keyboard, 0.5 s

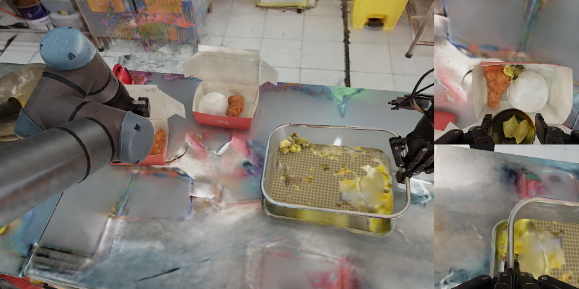R 325 619 305, -23 95 -21, -96 -18 22, 4. L -276 616 493, 0 96 28, -100 0 2, 56. Camera 769, -8 83 55, 100 9 0

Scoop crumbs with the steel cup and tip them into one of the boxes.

R> a4 r22 s15 i18 q1 l5 x4 L> r11 s3 k3 x40
